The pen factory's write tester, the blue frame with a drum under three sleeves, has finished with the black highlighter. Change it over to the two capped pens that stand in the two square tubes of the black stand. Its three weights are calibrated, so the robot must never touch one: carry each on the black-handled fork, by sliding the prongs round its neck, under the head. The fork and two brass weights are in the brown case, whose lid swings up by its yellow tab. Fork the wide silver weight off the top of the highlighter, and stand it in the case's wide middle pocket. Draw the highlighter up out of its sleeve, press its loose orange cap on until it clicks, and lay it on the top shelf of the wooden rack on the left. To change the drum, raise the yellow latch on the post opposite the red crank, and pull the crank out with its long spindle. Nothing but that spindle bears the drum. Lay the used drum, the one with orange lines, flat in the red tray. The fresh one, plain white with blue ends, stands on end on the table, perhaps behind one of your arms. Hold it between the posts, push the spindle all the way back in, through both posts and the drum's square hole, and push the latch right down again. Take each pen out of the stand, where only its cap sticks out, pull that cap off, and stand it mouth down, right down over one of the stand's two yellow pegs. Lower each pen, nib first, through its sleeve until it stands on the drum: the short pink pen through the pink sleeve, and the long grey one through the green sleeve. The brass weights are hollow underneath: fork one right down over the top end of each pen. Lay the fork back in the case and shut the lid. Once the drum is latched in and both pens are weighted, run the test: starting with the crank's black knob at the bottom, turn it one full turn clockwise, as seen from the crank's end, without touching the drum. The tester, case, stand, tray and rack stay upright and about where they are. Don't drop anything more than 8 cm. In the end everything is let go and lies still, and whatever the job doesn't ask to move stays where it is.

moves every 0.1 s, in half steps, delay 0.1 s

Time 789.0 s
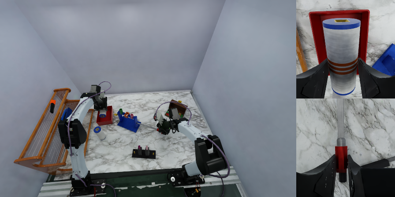C548 R521700355434571525536501593020 L409690398494590544599500514050

L490520497494494502490
L492520498494496502490
L492520498494496502490
L492520498494496502490
L492520498494496500490
L492520498494496500490
L492520498494496500490
L492520498494496500490
L494520498494496500490
L494520498494498502490
L496518498494498502490
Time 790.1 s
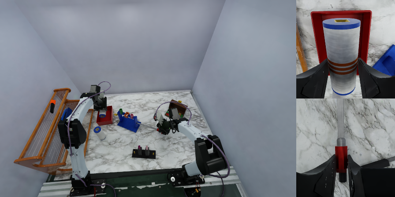C548 R521700355434571525536501593020 L408691398494590543599500515050

L498512498
L498510498
L498508498
L498508498
L498508498
L498508498
L500530494488498499490
L501550490480498497490
L501570490480498497490
